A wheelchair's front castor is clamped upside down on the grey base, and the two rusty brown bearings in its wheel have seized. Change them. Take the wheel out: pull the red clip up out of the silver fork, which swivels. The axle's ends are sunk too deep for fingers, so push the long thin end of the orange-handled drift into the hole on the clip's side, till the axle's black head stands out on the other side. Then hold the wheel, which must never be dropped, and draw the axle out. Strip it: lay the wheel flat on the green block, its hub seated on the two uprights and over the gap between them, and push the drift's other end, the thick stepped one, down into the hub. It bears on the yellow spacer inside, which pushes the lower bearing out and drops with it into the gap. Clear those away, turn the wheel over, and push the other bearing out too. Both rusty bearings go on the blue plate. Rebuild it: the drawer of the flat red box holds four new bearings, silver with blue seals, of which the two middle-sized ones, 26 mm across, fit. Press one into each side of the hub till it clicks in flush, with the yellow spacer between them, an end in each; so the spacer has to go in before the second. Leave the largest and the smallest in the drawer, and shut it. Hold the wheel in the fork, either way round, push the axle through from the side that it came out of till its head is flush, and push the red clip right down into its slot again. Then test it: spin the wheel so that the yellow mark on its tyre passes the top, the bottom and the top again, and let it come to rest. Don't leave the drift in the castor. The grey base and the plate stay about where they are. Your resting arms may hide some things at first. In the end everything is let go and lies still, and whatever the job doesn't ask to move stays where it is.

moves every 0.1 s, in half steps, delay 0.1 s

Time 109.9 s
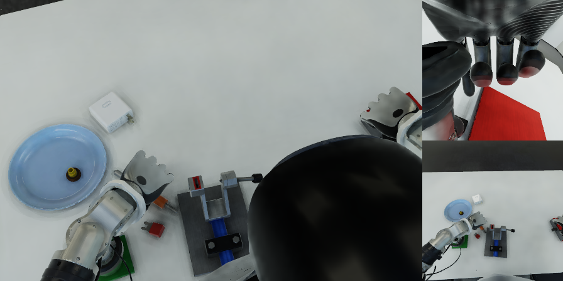C560 R577663351524597510543499410029e597617288 L475673327485598510555500583038e453633261

L499514498498500499487
L497510495
L499506496
L499504496498500499476
L499504496498500499476
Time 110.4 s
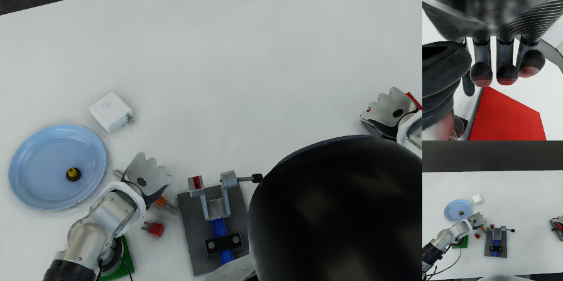C560 R577663351524597510543499410028e597617288 L475675327485598510555500583021e453634261

L499504496498500499487
L499504498498500499487
L499504498498500499487
L499504498
L499504498
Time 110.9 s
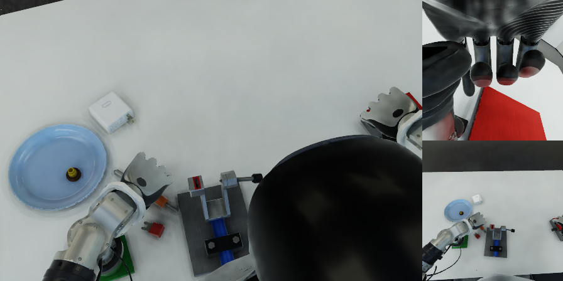C560 R577663351524597510543499410028e597617288 L475675327485598510555500583016e453634261

L499504498
L499504498
L499504498
L499504498
L499504498
L499504498
L499482498
L499458498
L499434496500492485490
L501422498502486469490
L497418495501478452490
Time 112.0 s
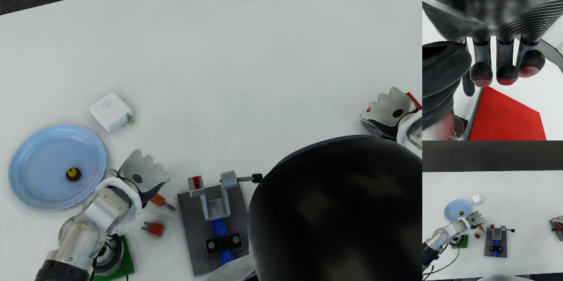C560 R577663351524597510543499410028e597617288 L475669325488599507553501585016e451632260

L496414493499472444490
L494412492501470438490
L494410492501468436490
L492410492501468438490
L490412491501468438490
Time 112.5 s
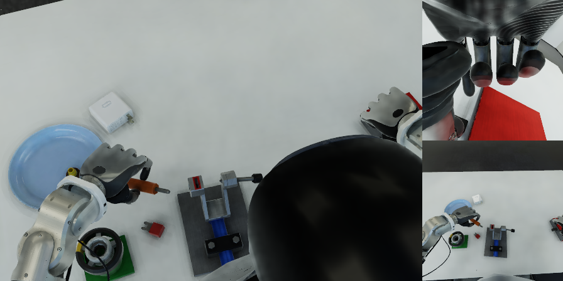C560 R577663351524597510543499410028e597617288 L473653322528596506530486594016e449629253

L489420489501470438490
L487428486499470437490
L484434477499468437490
L480438469499468437490
L471452456501468438490
